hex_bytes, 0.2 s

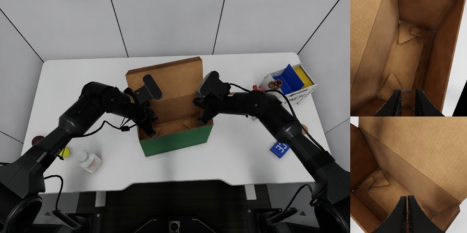R 70 625 340, -59 70 40, 57 0 82, 0. L -67 643 301, 42 89 20, 48 -4 -88, 12. Camera 880, 0 91 42, 100 0 0

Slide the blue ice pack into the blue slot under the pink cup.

8008008007FB7F5804FFF7F57E27EC80C80C7E9E14
